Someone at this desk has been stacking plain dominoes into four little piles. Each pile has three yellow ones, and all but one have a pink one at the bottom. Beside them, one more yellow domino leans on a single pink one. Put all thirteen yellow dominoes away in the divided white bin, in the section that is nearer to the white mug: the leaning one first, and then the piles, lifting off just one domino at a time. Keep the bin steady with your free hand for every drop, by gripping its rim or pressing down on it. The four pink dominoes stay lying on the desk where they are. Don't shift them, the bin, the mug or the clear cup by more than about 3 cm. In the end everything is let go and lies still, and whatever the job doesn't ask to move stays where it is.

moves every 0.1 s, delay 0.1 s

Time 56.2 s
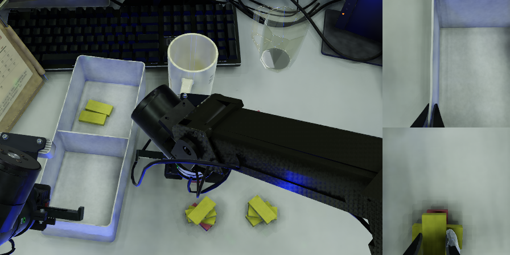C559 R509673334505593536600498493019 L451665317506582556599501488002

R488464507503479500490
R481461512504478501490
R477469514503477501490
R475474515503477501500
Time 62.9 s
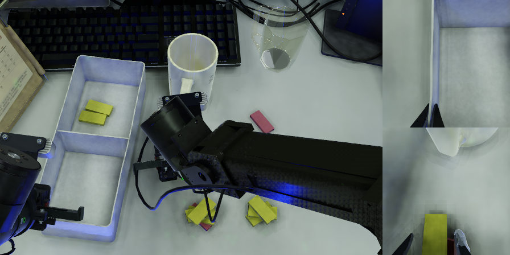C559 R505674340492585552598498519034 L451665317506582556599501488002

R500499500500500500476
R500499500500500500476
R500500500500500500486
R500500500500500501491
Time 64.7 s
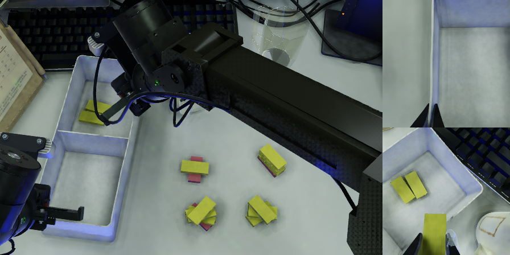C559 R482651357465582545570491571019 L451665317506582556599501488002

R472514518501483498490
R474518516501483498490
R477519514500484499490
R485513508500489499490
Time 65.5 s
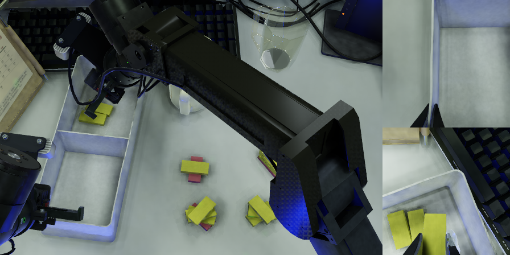C559 R469662367456583534545487588019 L451665317506582556599501488002

R494509502501494501490
R494506501501494501490
R494505501501495501490
R495506501500495502490
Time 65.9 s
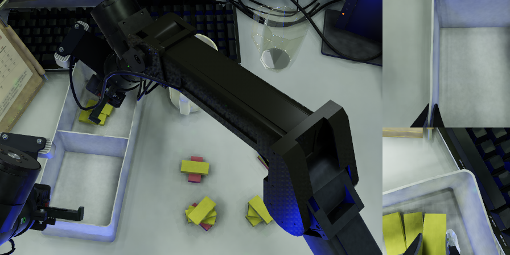C559 R468666368455583532539487591019 L451665317506582556599501488002

R495506502500495502490
R495504502501496502490
R496502501500497501490
R497500499
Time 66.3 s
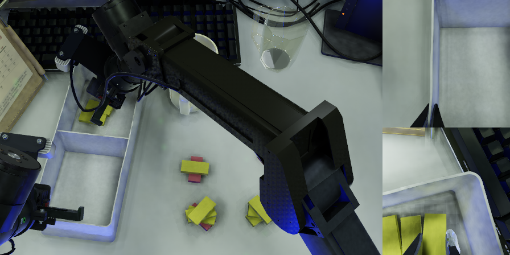C559 R467668369454583531536486592019 L451665317506582556599501488002

R498500498
R498500498
R498500498
R498500498
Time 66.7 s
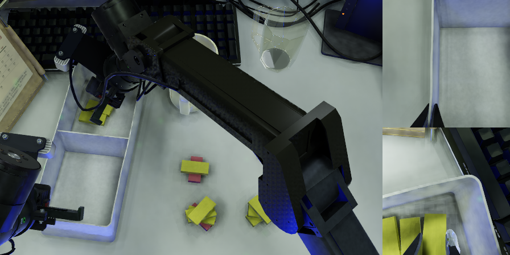C559 R467668369453583530536486592019 L451665317506582556599501488002

hold
hold
hold
hold
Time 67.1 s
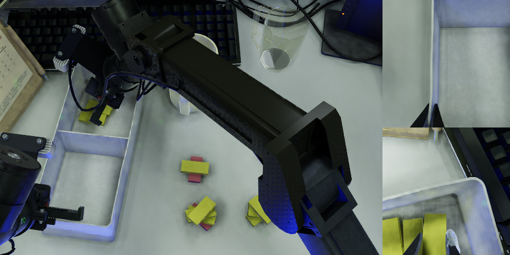C559 R466668368452583529535487593019 L451665317506582556599501488002

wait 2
R500499500500500500516
R500499500500500500516
R505480496501498499512
R509462493501496499500
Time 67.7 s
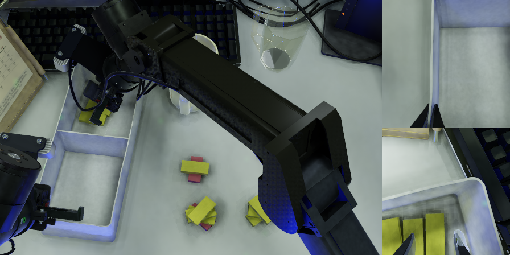C559 R467668368453583529534487593033 L451665317506582556599501488002

R521453483501495498500
R531453476501495498500
R534470473500495497500
R532485475499496497500
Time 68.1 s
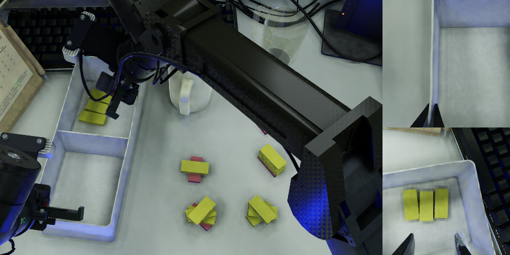C559 R475654362453585526529486595034 L451665317506582556599501488002

R529491477499496497500
R528492478500496497500
R528492477499496497500
R528495477499496496500
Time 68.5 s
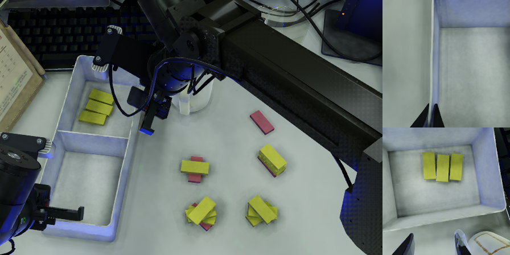C559 R487651352457587522524488596034 L451665317506582556599501488002

R529501476497496495500
R530505475496496494500
R530507475496497494500
R527514477495497494500
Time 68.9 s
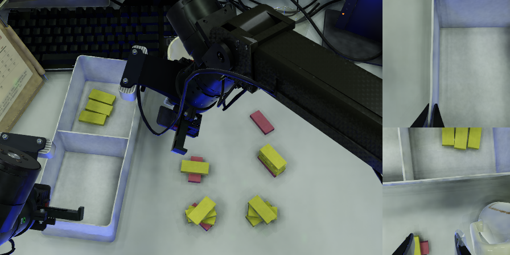C559 R498651344461591516519490598034 L451665317506582556599501488002

R525521480495496493500
R523525481494496493500
R517527486494496493500
R510526492495497494500
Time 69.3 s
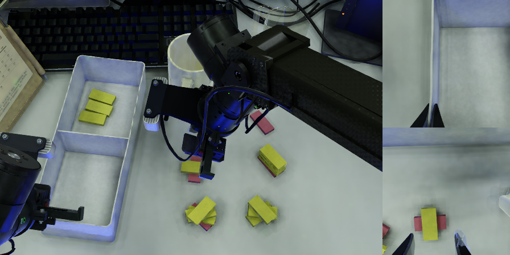C559 R507659337468594508514496599034 L451665317506582556599501488002

R506526495496497494500
R506523495496498494500
R505518497497498496500
R504512497498499497500
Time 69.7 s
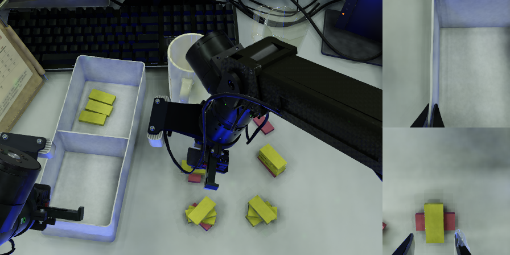C559 R509667335474596502510501599034 L451665317506582556599501488002

R503510498
R502510499
R502511499
R502511499
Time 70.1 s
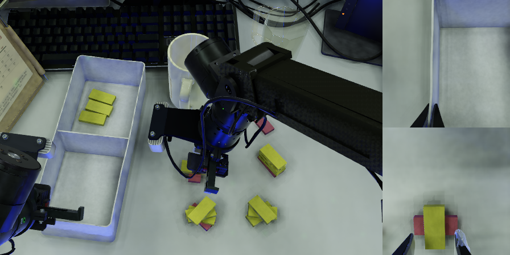C559 R509670335475597501510502600034 L451665317506582556599501488002

R502509499
R502509499
R502508499
R502506499
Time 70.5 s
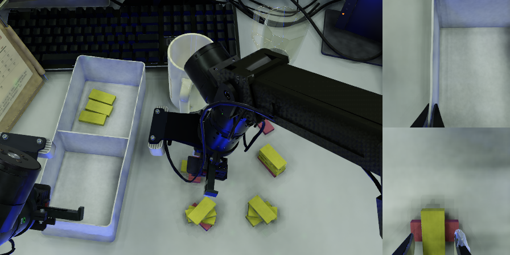C559 R509673335475597501510502600034 L451665317506582556599501488002

R502504499
R503503499
R503503498
R503503498
R502502498
